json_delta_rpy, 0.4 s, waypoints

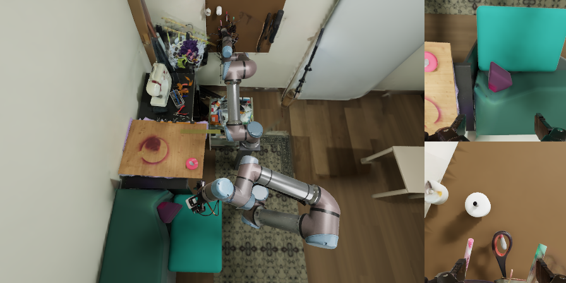R 194 -1139 292, 0 -100 1, -93 0 38, 87. L 374 281 404, 44 4 -90, -3 100 3, 87. Camera 284 394 1450, 1 -38 -93, -100 -2 0

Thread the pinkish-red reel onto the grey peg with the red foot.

{"right": {"position": {"x": 1.1, "y": 1.2, "z": -0.5}, "rotation": {"roll": 0.2, "pitch": 0.0, "yaw": 0.1}}, "left": {"position": {"x": -0.1, "y": 0.1, "z": 0.1}}}
